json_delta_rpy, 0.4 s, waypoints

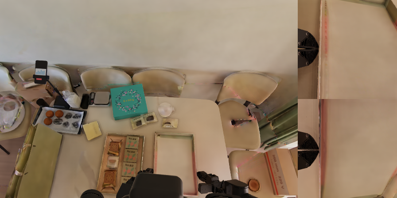R 212 -315 51, 45 36 -82, 88 -2 47, 0. L 223 5 50, 44 -39 -81, -88 1 -48, 0. Camera 65 26 1384, 47 0 -88, 2 -100 1

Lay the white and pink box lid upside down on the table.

{"right": {"position": {"x": 5.7, "y": 6.9, "z": -15.7}, "rotation": {"roll": 1.0, "pitch": 4.8, "yaw": 0.3}}, "left": {"position": {"x": 1.8, "y": -8.9, "z": -16.0}, "rotation": {"roll": 0.0, "pitch": 5.7, "yaw": -0.4}}}
